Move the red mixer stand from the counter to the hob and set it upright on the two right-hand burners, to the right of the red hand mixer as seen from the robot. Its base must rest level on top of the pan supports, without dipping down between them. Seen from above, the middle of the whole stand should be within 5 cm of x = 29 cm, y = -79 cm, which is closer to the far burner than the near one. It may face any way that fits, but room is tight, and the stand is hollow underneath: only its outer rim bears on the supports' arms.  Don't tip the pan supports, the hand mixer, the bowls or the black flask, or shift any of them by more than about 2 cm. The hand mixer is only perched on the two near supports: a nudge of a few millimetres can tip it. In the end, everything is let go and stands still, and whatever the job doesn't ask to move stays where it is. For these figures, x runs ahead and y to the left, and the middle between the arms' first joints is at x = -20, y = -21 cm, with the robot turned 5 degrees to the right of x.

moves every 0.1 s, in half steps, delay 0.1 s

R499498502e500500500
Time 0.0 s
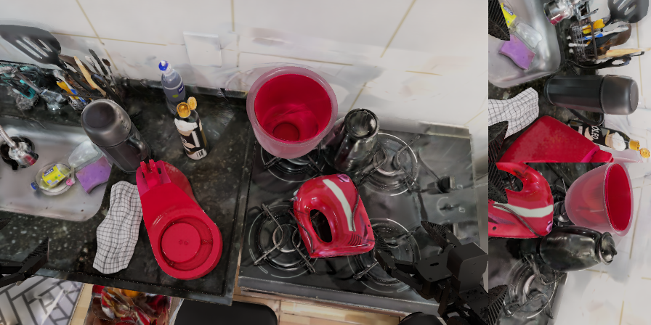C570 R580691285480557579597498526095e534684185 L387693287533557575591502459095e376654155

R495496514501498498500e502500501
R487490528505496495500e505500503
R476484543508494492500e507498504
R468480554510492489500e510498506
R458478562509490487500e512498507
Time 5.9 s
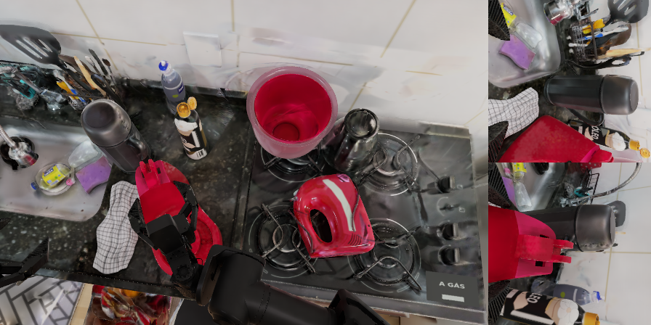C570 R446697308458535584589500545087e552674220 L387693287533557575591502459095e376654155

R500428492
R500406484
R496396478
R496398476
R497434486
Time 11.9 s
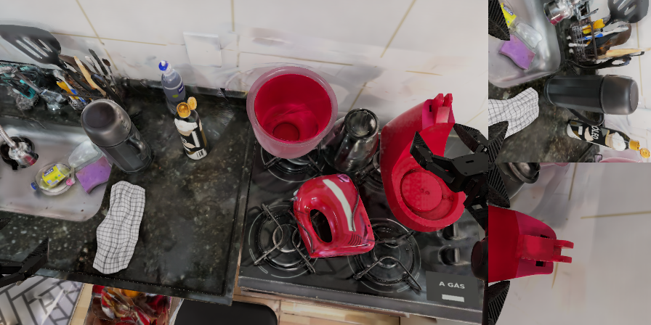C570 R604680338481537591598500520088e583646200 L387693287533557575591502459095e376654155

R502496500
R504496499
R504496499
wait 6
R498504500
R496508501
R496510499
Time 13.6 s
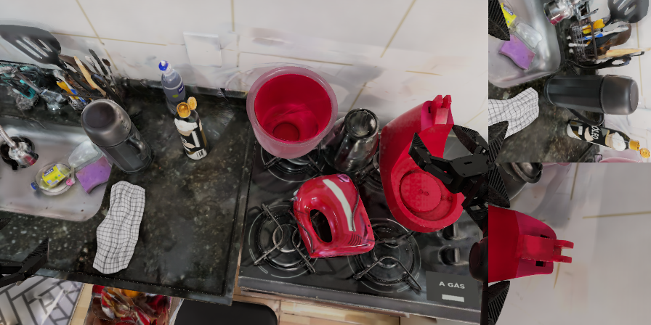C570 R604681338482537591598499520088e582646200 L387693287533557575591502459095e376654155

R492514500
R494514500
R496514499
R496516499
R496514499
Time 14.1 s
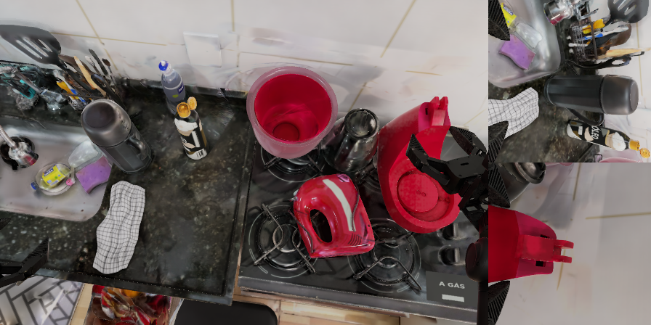C570 R604683338482537591598499520088e582647200 L387693287533557575591502459095e376654155

R496514499
R498514500
R498516500
R498514500
R498518499
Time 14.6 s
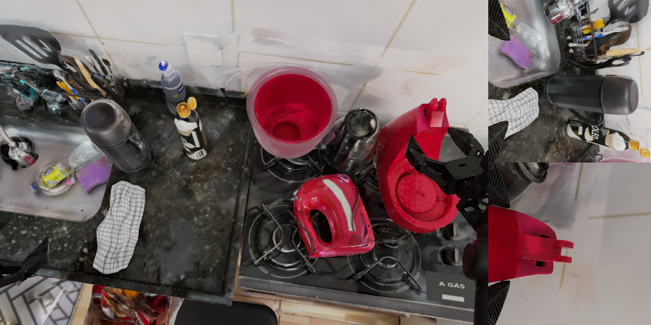C570 R604685338482536591598499520088e581648200 L387693287533557575591502459095e376654155

R495520497
R495524497
R497526497
R500500500500500500490
hold
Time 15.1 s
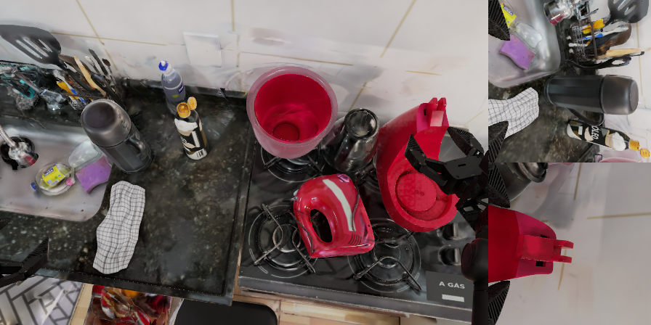C570 R604685338481535592598499520088e581649200 L387693287533557575591502459095e376654155

hold
hold
hold
R498504500500500500514
R498502500500500500508
R500502500500500500507
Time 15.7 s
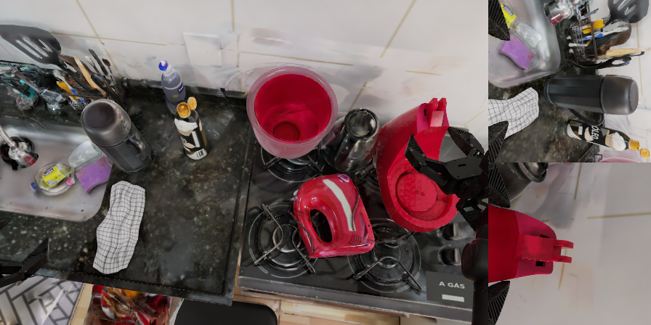C570 R604684338482535592598499520089e581649200 L387693287533557575591502459095e376654155

R500506500
R500506498
R500504498
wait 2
R501498489
R503494479
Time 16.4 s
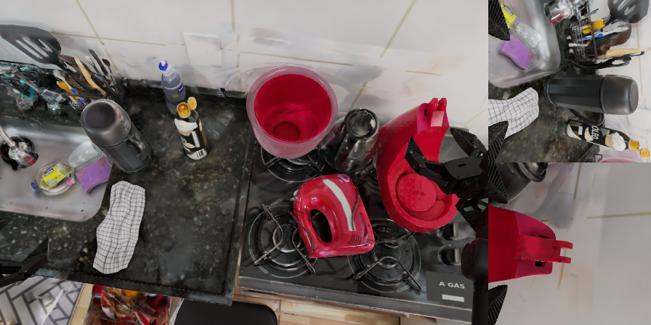C570 R604685338482535592598499520095e581648200 L387693287533557575591502459095e376654155

R508488473
R507492478
R508470467
R509444454
R512432458
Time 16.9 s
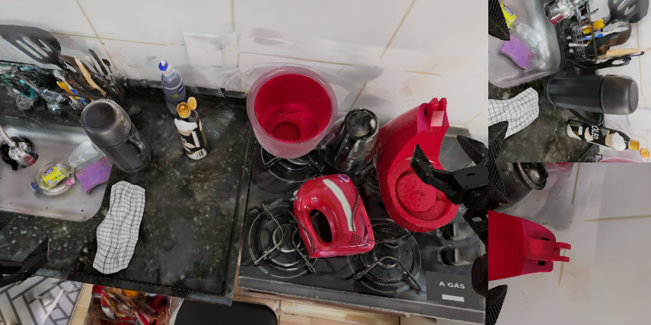C570 R605679331481534592598500520095e583645193 L387693287533557575591502459095e376654155

R508438465
R504464483
R500490494
hold
hold
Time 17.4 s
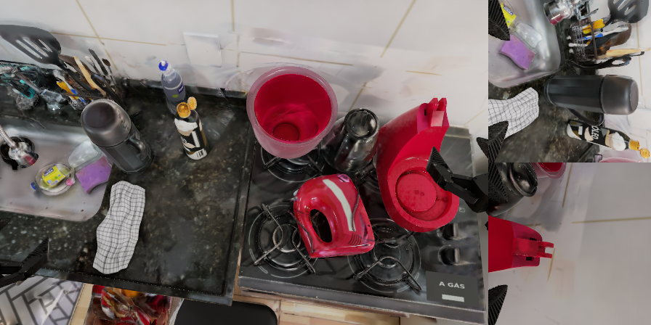C570 R606669326482535592598499520095e585639187 L387693287533557575591502459095e376654155

hold
hold
hold
hold
hold
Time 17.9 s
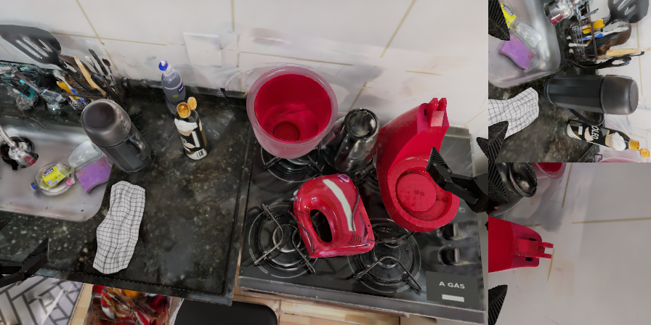C570 R606669326482535592598499520095e585639187 L387693287533557575591502459095e376654155

hold
hold
hold
hold
hold
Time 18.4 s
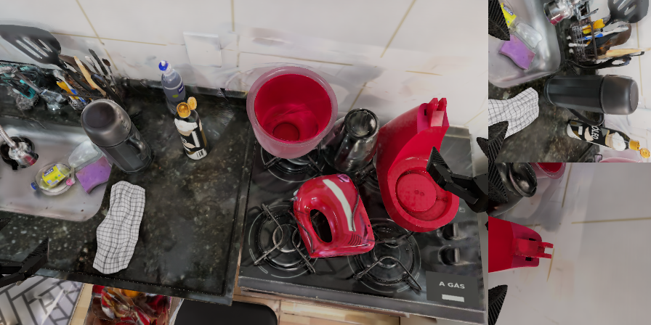C570 R606669326482535592598499520095e585639187 L387693287533557575591502459095e376654155

hold
hold
hold
hold
hold
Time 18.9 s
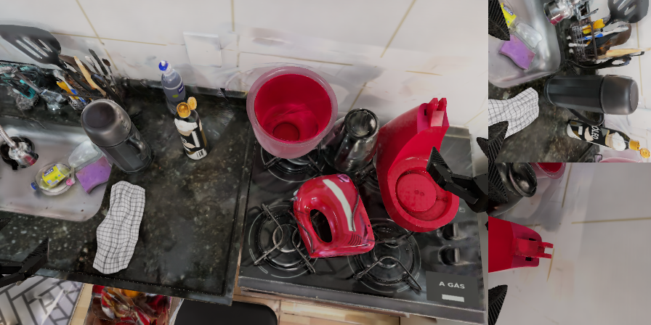C570 R606669326482535592598499520095e585639187 L387693287533557575591502459095e376654155

done
